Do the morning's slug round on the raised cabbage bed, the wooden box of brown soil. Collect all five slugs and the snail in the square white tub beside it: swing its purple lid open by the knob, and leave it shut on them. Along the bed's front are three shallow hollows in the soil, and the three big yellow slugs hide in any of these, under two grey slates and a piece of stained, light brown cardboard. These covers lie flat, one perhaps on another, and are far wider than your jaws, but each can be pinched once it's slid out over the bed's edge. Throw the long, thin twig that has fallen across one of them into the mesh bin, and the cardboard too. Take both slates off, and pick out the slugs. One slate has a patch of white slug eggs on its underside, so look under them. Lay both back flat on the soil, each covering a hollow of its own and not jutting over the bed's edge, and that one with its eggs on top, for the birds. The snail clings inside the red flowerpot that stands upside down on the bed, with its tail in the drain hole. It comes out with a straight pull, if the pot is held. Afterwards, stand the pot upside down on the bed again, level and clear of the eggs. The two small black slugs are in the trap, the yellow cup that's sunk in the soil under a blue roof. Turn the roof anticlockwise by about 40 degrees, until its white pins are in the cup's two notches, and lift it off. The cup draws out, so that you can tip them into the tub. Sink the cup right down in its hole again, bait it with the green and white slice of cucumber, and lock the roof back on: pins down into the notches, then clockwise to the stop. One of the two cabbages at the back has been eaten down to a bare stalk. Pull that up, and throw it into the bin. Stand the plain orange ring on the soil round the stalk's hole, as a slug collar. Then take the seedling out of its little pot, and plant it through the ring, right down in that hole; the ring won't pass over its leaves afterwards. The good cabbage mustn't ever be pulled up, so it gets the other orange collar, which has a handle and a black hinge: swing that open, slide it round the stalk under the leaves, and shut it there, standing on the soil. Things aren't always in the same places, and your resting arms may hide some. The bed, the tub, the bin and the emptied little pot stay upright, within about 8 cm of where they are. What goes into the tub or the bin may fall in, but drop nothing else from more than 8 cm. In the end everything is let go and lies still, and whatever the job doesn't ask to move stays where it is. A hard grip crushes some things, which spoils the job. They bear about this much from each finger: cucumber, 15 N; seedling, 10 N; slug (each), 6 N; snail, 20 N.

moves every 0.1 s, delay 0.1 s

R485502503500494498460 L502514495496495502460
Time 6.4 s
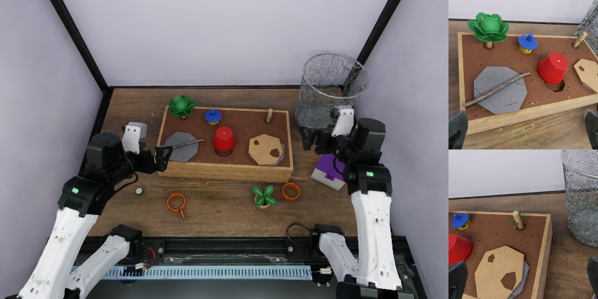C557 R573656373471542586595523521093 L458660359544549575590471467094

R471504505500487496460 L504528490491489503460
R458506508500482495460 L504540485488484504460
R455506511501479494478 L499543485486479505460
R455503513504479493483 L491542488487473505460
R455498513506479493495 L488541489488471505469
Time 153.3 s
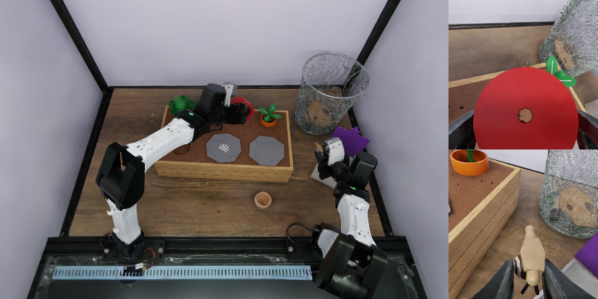C557 R591698377477541588594488531021 L521678410559552561581462454075

R526522493493507507500 L494527516500499530490
R520518495495505506500 L492527513498499526490
R509511497497502505500 L491524509497498520490
R507507499498501504500 L491524507498497516490
R506506499499501503500 L492525506498497513490
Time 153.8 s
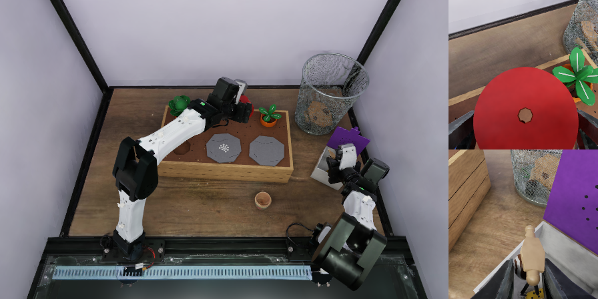C557 R602705374486548587598496518021 L521682414545564562586486451075

R508506499498501503500 L495524507498497511490
R508505500499501503500 L496522508498498510490
R507504501499500503500 L497519508499497509490
R506503502500500503500 L497517508499497508490
R506501502500500502500 L497516508499497508490
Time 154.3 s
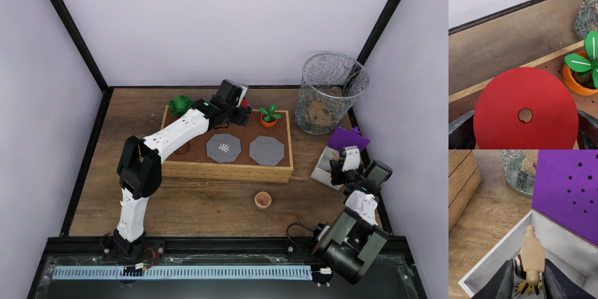C557 R606708373489550586599499514021 L520687414540568562587494451075

R507499503 L497516508499497507490
R504497504 L496515507499497507490
R502496504 L496514506499497506490
R500494505502498501500 L497512506499497505490
R500493506503498500500 L497511506499497504490
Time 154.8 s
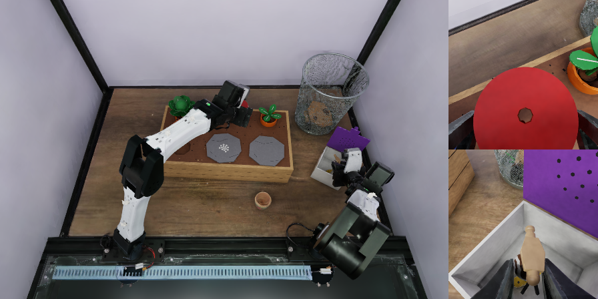C557 R608710372490552585599500512021 L520688415538569562587497450075

R500493506503498501500 L497511506499497504490
R500493505503498501500 L497511506499497503490
R500494505 L497510505498497503490
R500495504 L497508502498498502490
R500495503 L498502501
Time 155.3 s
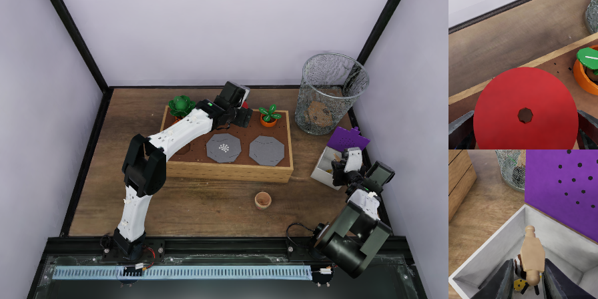C557 R608709373489551585599500513021 L520691416535570562588499452075

R500497501 L498499500
L499497500
L500497500
L500497501
L500497500
L500497500
L500498500
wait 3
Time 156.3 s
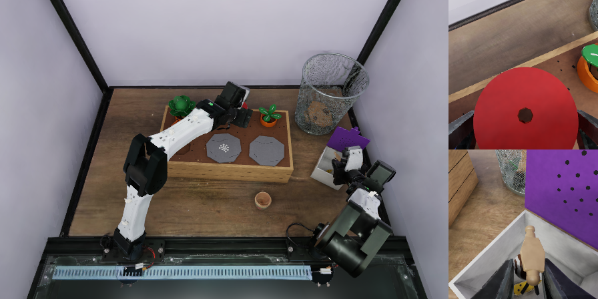C557 R608708374488549586599500514021 L520692416534571562588500452075

hold
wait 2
R500501500499500500514 L500509500
R500501500499500500514 L500518500
R500501500499500500510 L500524500
R499502499 L500526500
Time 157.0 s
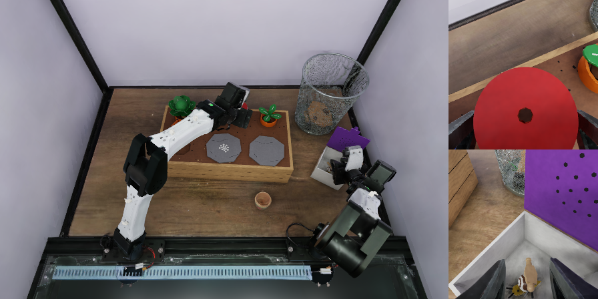C557 R608707374488549586599500514033 L520693416534571562588500453075

R490498497500495494540 L501516501
R482493496500490487540 L502509502
R475489495501486482540 L502507501
R470489494500483478520 L500509500
R470492493499483478514 L500510499
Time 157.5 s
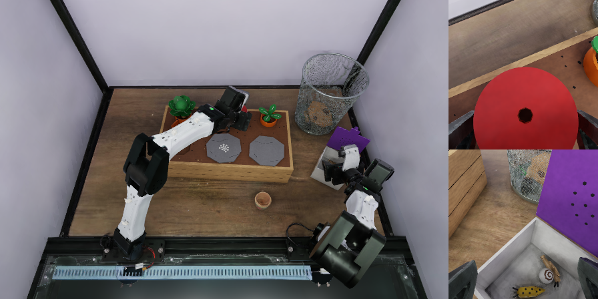C557 R603704373486549586597491521083 L520696417534570562588499453075

R471493492498483477500 L499510499
R471494492498484477500 L499508499500500501514
R472495492498484477500 L500505500500500500513
R473495492498484477500 L500502500500500500511
R475496492498484476500 L500502499
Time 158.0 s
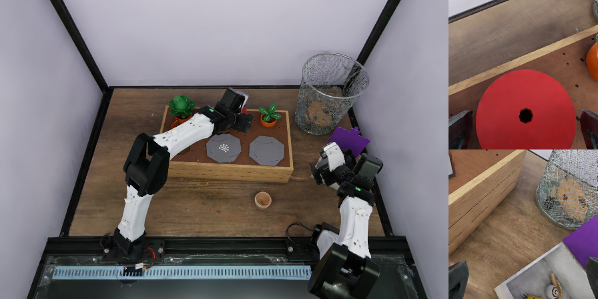C557 R591698371479550584585466541092 L520698417534570563588499453086

R475495492498485476500 L499504498
R475495492498485476500 L499504498
R476497492498485476500 L495492491
R478499493499486475500 L491480483
R478506493499486475500 L486468478498501502500
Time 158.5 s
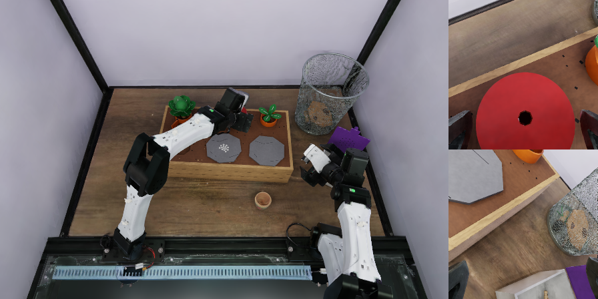C557 R579692368475554580562446556092 L520698417534570563588499453086

R478511493499486475500 L482455475
R479513494500486475500 L477450480498505502500
R480513496501487475500 L473453485497508503500
R480513496502487475500 L466465492494511505500
R480514497503487475500 L459474497493513506500
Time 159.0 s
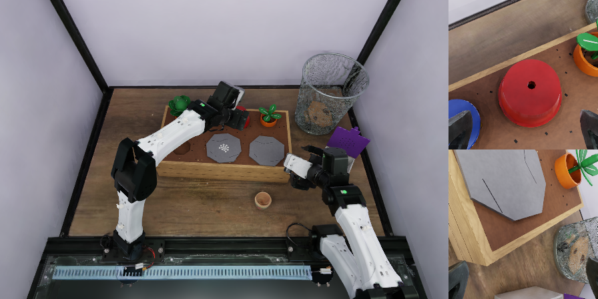C557 R566694365472561574533433567092 L514685411534572560587500451086

R480516498502487474500 L455483496492515507460
R481518498502488474500 L456488493493516507460
R490514501502493480500 L473488490495515504461
R492510503504494482500 L478487489496515503485
R493507505505494484500 L482485490497514502491
